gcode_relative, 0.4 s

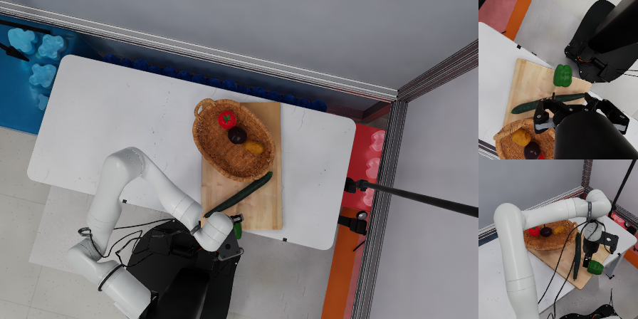R 369 -190 134, -1 -4 -100, -84 55 -1, 89. Camera 505 -156 1343, 8 6 -99, 62 -79 0

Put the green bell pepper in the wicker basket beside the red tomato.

G91 G1 X-8.9 Y-41.2 Z-19.6 A1.5 B-0.6 C-3.5 S89.4
